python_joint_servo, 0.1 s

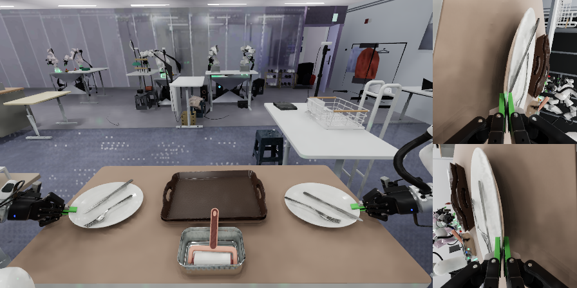R joints -6 18 -33 -130 63 94 -59, 453 -499 39, 29 85 -45, -15 -42 -89, 7. L joints 32 15 13 -134 -63 99 61, 432 539 37, 39 -80 -45, 20 -40 89, 6. Camera -113 -2 573, 90 2 -44, 2 -100 -1
right.servo_j([-0.097, 0.319, -0.577, -2.262, 1.100, 1.646, -1.034])
right.gripper.move(0.007)
left.servo_j([0.555, 0.255, 0.224, -2.347, -1.095, 1.733, 1.069])
left.gripper.move(0.006)

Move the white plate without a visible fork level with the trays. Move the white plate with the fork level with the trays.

right.servo_j([-0.079, 0.321, -0.574, -2.260, 1.108, 1.687, -1.019])
right.gripper.move(0.000)
left.servo_j([0.544, 0.259, 0.217, -2.343, -1.104, 1.761, 1.061])
left.gripper.move(0.000)
